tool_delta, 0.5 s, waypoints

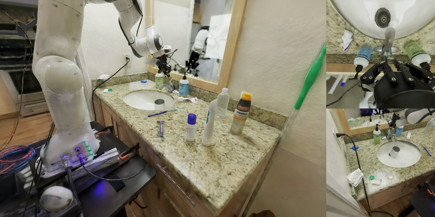R 35 242 1051, 34 91 25, -62 2 79, 28. Camera 383, 1 45 89, 100 -1 0

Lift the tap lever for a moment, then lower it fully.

R465501498499500501472
